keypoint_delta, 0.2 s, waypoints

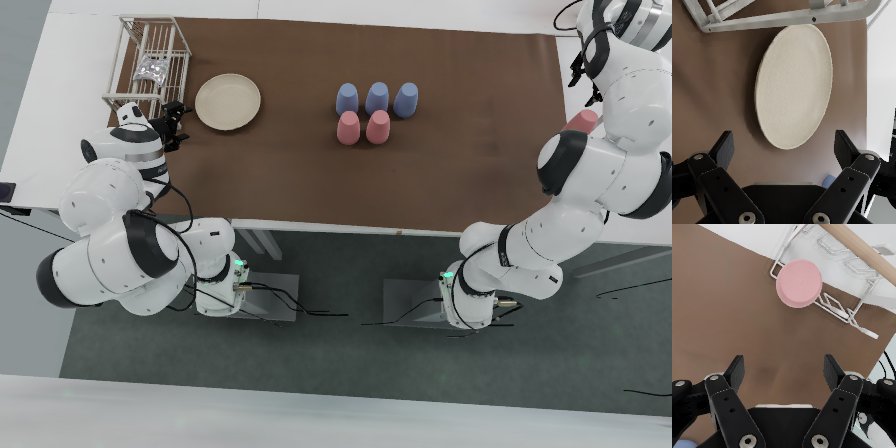R 694 931 672, 0 99 -17, 32 -16 -93, 77. L -454 1043 654, 38 65 65, 32 -76 57, 87. Camera 1168, 0 95 30, 100 0 0

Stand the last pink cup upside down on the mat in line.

R545506508493502494497494487 L500500500502497503499503497
